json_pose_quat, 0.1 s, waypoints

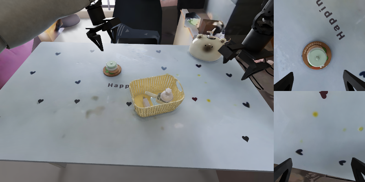R 527 -294 162, 0 0 -100, 96 28 0, 89. L 690 188 156, -19 -22 -96, -77 64 1, 73. Base. Head 0 51. Camera 159 62 492, 63 0 -78, 0 -100 0
{"right": {"position": [0.527, -0.294, 0.162], "rotation": [0.001, -0.599, -0.801, -0.001], "gripper": 0.089}, "left": {"position": [0.690, 0.188, 0.156], "rotation": [0.137, 0.423, -0.894, 0.060], "gripper": 0.073}, "base": [0.000, 0.000, 0.000], "head": [0.000, 0.894]}

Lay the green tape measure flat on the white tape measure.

{"done": true}
